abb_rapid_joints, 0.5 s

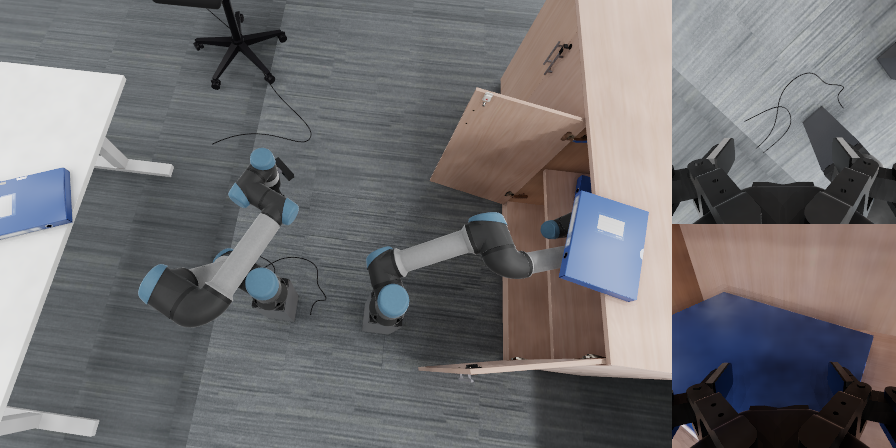R joints -250 -28 40 11 90 -180, 452 -1093 552, 32 -86 -40, -94 -35 0, 85. L joints -204 -116 117 -89 -91 19, 326 249 753, -4 0 -100, -67 -74 2, 85. Camera -249 -66 2183, 33 4 -94, 13 -99 0
T_ROB_R: MoveAbsJ [-250.0,-27.6,39.9,11.0,89.8,-180.0], vmax, fine, tool0;
T_ROB_R: g_MoveTo 85.0;
T_ROB_L: MoveAbsJ [-203.8,-115.9,117.1,-89.3,-90.7,18.7], vmax, fine, tool0;
T_ROB_L: g_MoveTo 85.0;

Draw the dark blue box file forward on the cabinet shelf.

T_ROB_R: MoveAbsJ [-250.1,-18.1,24.6,16.8,89.8,-180.1], vmax, fine, tool0;
